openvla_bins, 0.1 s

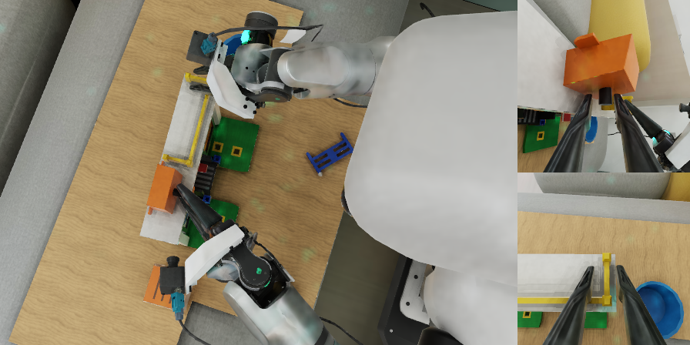R -81 -128 791, -74 -5 67, 23 -96 17, 20. L -98 33 760, -63 -70 35, 8 -50 -86, 21. Camera 955, 0 -18 -98

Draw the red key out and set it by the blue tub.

129 128 125 128 128 128 130 130 130 127 128 128 128 138
